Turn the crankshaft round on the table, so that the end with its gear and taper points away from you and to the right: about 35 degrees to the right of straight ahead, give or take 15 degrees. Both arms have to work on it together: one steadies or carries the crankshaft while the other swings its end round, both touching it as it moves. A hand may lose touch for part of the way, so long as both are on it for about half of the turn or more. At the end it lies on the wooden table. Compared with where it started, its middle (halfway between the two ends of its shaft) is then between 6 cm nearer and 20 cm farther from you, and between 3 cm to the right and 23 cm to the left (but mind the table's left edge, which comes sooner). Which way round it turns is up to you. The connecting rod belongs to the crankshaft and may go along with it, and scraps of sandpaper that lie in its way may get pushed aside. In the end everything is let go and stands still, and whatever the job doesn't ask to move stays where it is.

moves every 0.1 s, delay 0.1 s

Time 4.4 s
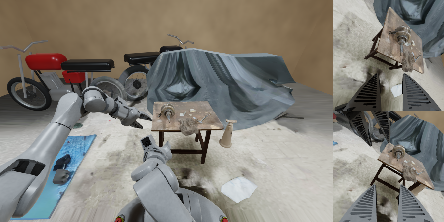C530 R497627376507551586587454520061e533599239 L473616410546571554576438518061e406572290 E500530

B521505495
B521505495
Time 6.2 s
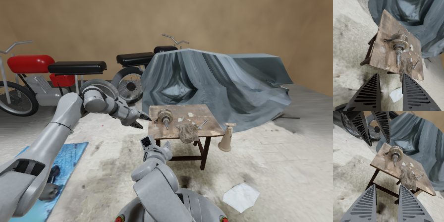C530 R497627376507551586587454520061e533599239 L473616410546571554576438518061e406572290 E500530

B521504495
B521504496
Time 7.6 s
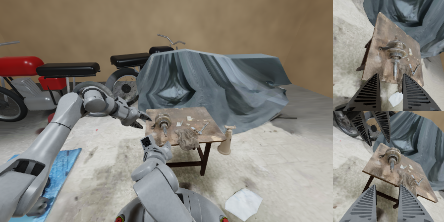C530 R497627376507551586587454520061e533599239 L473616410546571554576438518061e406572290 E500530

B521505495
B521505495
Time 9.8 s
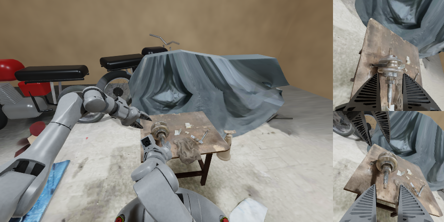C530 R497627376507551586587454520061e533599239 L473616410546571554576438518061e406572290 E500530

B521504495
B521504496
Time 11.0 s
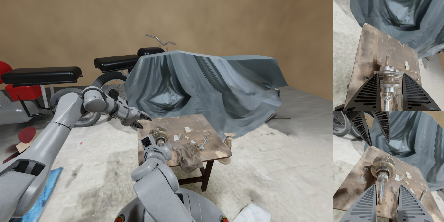C530 R497627376507551586587454520061e533599239 L473616410546571554576438518061e406572290 E500530

B517501497
B512500498
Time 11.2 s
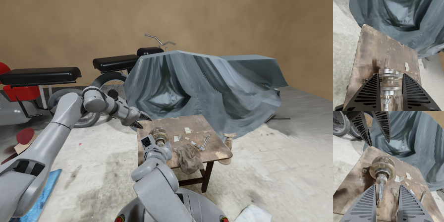C530 R497627376507551586587454520061e533599239 L473616410546571554576438518061e406572290 E500530

B507500499
hold
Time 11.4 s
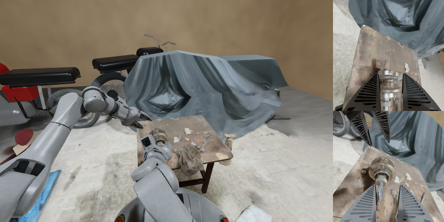C530 R497627376507551586587454520061e533599239 L473616410546571554576438518061e406572290 E500530

hold
hold
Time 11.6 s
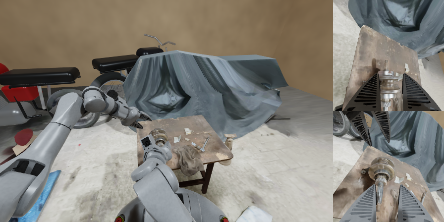C530 R497627376507551586587454520061e533599239 L473616410546571554576438518061e406572290 E500530

hold
R499507501 L503508505500500501500
R499507501e502501500 L503508505e501496504
R500512501 L504512508499500502500e500492508
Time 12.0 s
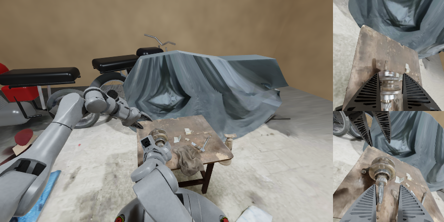C530 R496628376507551586586454520061e533599239 L474618411545571554577438517061e406572291 E500530

R499520504500500501500 L506523518499499503500
R498529505 L509533527499499505500
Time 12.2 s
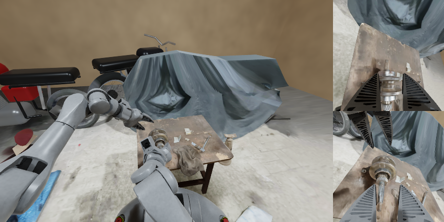C530 R496631376507551586587454520061e534600238 L475621412544573553578440518061e407571293 E500530

R498527507499500501500 L516535528499499503500
R499524510 L518532529500499502500e519488525
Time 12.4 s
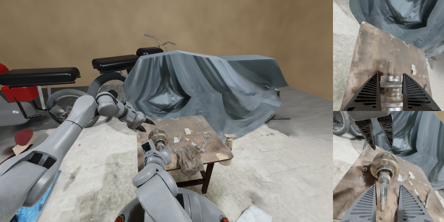C530 R496636378507551586587455520061e534600238 L477629418541575552580443519061e411570297 E500530

R499516512 L517529525e518487523
R499510514 L511522525
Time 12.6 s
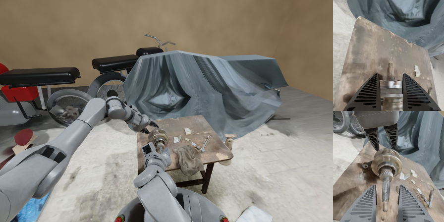C530 R496641379507552585587455520061e534600239 L482637422540575552581444519061e415568302 E500530

R499506513 L511519520
R498505511 L511517516
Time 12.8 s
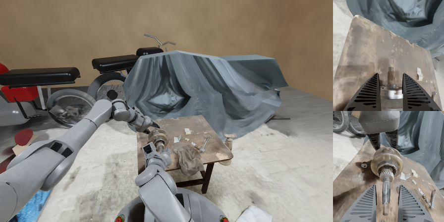C530 R497643382507552585587454520061e534600240 L484642427540575552581444519061e418566306 E500530

R498504508e506503509 L508512512
R498503507e507503509 L506509509
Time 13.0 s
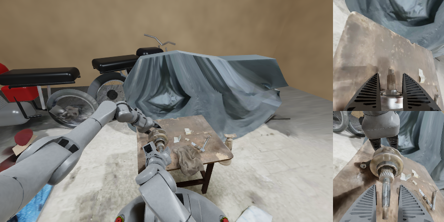C530 R496644383507552585587455520061e534600242 L486645429540575552581444519061e421564309 E500530

R501500506 L503504506
R499499503 L501501503
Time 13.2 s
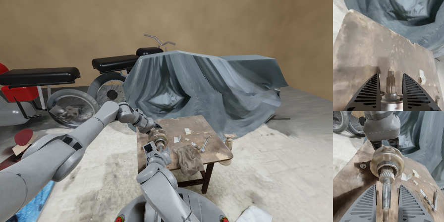C530 R497644384507552585587455520061e535600243 L487647431540575553580444519061e423563310 E500530

R498499501
R498500501
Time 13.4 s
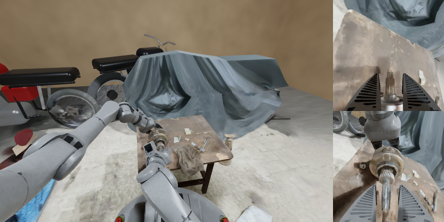C530 R497644384507552585587455520061e535600244 L487647431540575553580444519061e424563311 E500530

R498500501
R498500501
hold
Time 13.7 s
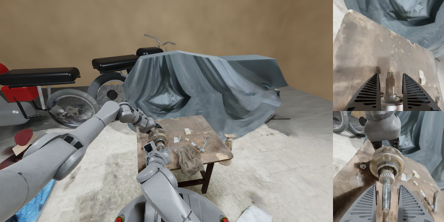C530 R497644385507552585587455520061e535601244 L487647431540575553580444519061e424563311 E500530

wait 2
R499501500500499501492 L500501500500500500492
R499501500500499501492 L499501500500500500492
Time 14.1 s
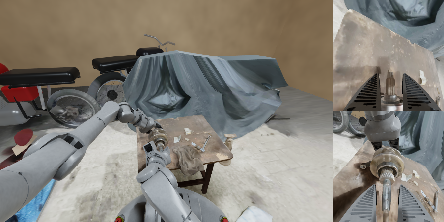C530 R496644385507552585587455520060e535601244 L487647431540575553580444519059e424563311 E500530

R499501500500499500484 L499501500500500500484
R499501500500500500484 L499501500500500500484
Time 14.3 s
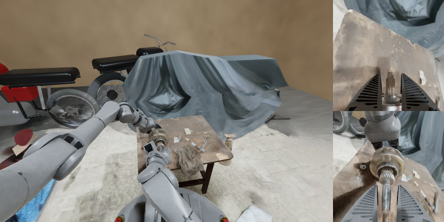C530 R496644385506551586587455521050e536601244 L487647431540575553580444519050e424563311 E500530

R499501500500500500484 L499501500500500500484
R500500500500500501484 L499501500500500500484
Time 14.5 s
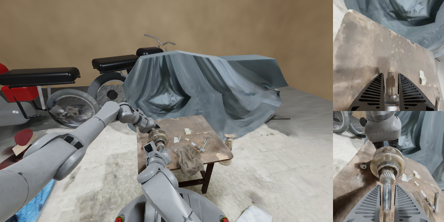C530 R496645385506552585587455521036e536601244 L487647431540575553580444519035e424563311 E500530

R501500500500500500484 L499500500500500500484
R501500500500500500484 L500500500500500500484
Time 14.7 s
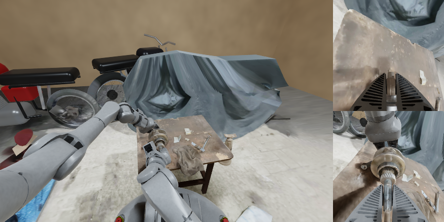C530 R496645385506552585587456521025e536601244 L487647431540575553580444519024e424563311 E500530

R501500500500500500485 L500500500500500500492
R501500500500500500492 L500500500500500500492
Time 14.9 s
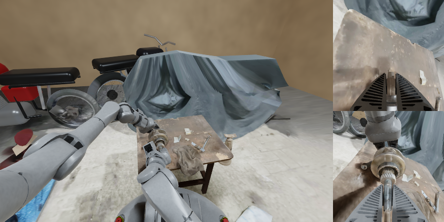C530 R496645385506552585587456521024e536601244 L487647431540575553580444519024e424563311 E500530

R503499501499497500492 L497500499498497500492
R506498502499493499492 L494499498496495499490
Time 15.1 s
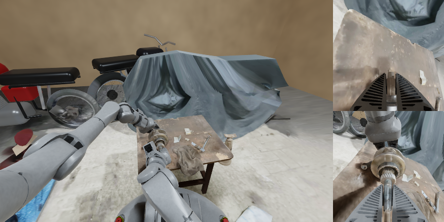C530 R496645385505552585587456522024e537601244 L486647431539575553580444520024e424563311 E500530

R509495503499490499490 L491498497494493498490
R511492504499488498490 L491497496493492497490
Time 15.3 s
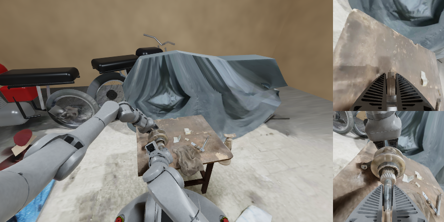C530 R497645385500553585586456527024e541603245 L485647430538577551579445525024e424563310 E500530

R513492506498488497490 L491497496493491496490
R514494508499487497490 L491497496494490495490
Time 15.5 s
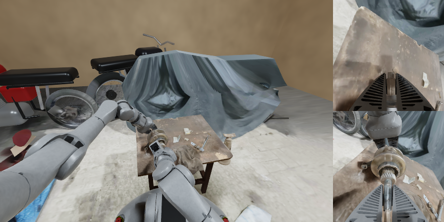C530 R498644385493555583582456536024e549605248 L482648429536579549577445533024e424564310 E500530

R514494509499487497490 L491497496494490495490
R515495510499487497490 L491497496494490495490
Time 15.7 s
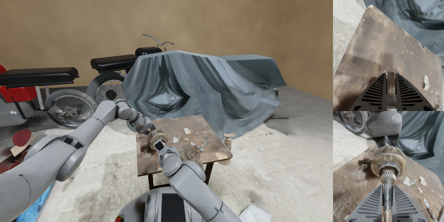C530 R500644385485557581578456545024e558606252 L480648427535581547573445541024e423565309 E500530

R514495511499488497490 L491497495495489495490
R514495512499488497490 L491497494495489495490
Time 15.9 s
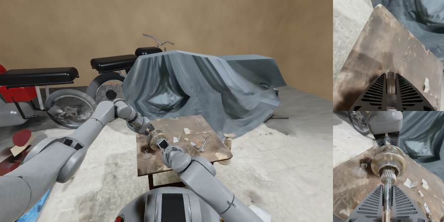C530 R502644386479558578572456553024e567606256 L478648426534582546568445548024e423566308 E500530

R513495513498488496490 L492497493495489494490
R513494513499487496490 L492497493496489494490
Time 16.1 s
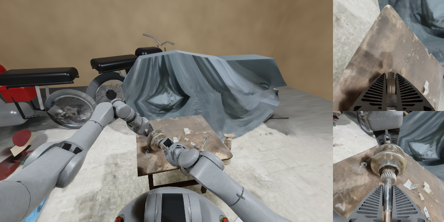C530 R504645388473561575567456560024e574605261 L476648424533583545563445555024e423569306 E500530

R512494514499487496490 L493498492496489493490
R512495515499488495490e528485523 L494498492496489493490e485502488
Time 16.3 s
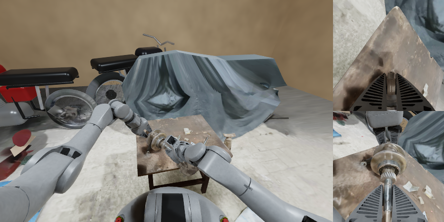C530 R506645389467563571559455567024e582602266 L474648422533583545556445562024e422572304 E500530

R511496515499488495490e523484523 L493497491497489493490e478496489
R508496514499488495490 L490496490497489494490
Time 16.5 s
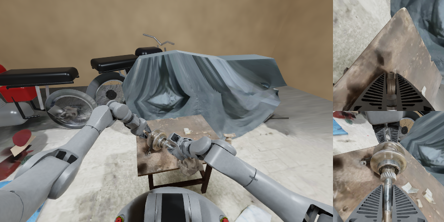C530 R508645392464565567552455572024e587599270 L473648421533583545548444567024e419572302 E500530

R506495514499488495490 L490497489498489494490
R505495514499488495490 L492497489498489494490
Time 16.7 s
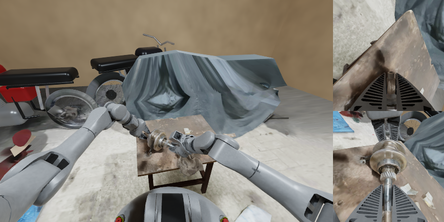C530 R509645394460567562544454577024e591596275 L472648418533583546541444572024e415572299 E500530

R506495515499488495490 L494497489498489493490e485502484
R505495515499488495490 L494497489498490493490
